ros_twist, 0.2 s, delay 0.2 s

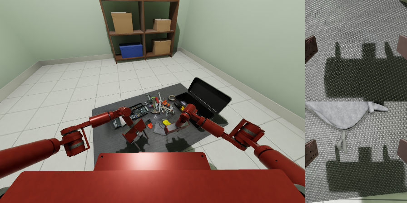R 487 -161 93, 20 6 -98, 32 -95 1, 94. L 407 68 87, -35 -43 -83, -78 63 0, 94. Base. Camera 112 1 822, 71 -1 -71, -1 -100 0

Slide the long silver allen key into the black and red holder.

right_twist: {linear: {x: 0.000, y: 0.000, z: 0.000}, angular: {x: 0.00, y: 0.00, z: 0.00}}
right_gripper: {position: 0.094}
left_twist: {linear: {x: 0.000, y: 0.000, z: 0.000}, angular: {x: 0.00, y: 0.00, z: 0.00}}
left_gripper: {position: 0.094}
cmd_vel: {linear: {x: 0.044, y: 0.026}, angular: {z: -0.05}}
